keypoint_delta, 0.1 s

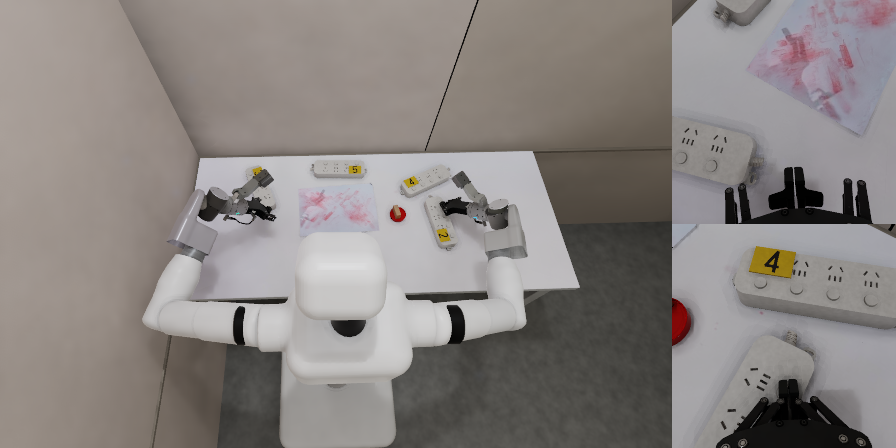R 411 1208 710, -46 70 54, 76 -1 65, 0. L -224 1143 647, 48 80 37, 63 -2 -78, 0. Camera 1250, 1 89 46, 100 -1 0

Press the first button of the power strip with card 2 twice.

R499496500501501499501501499 L457497523485504514481504511
